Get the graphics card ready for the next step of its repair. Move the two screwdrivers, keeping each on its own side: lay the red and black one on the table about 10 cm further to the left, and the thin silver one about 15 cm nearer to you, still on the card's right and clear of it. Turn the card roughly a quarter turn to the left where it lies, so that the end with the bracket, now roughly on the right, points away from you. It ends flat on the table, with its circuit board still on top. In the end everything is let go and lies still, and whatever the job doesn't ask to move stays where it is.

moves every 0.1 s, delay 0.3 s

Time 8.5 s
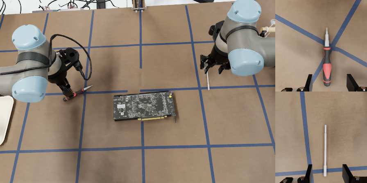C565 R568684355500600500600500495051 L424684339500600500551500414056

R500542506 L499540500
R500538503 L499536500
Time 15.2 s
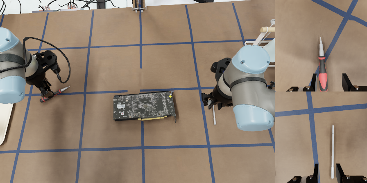C565 R561684317499600500600501494030 L410683338501600500544500410043

R422496479501501505490 L616498504501526495490
R422497479501501505482 L617500504501526495465
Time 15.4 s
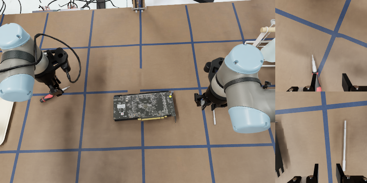C565 R553681315497600500600503493030 L422681339503600501536500407043

R421498479501501505500 L618500504501526495479
R425499479500500505500 L613501503500524495493
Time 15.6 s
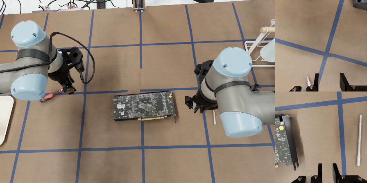C565 R544681312495600500600505493004 L436680340505600501526500403021

R428499480500500505500 L607501503500523496500
R442499484500500504500 L587501502500519497500
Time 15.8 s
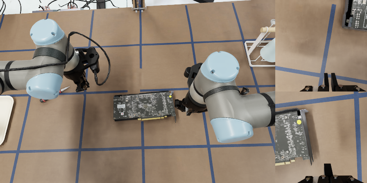C565 R534681310493600501599507493001 L450680340508600501515500401002

R454499487 L568501502500515497500
R470499492 L545501501500510498500
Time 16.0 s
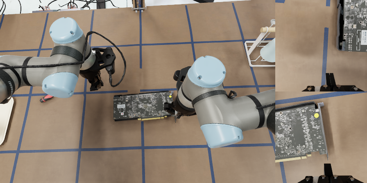C565 R525681307491600501599509492001 L463680341510600500505500400001

R482499496 L528501500500506499500
R490499498 L515501500500503499500
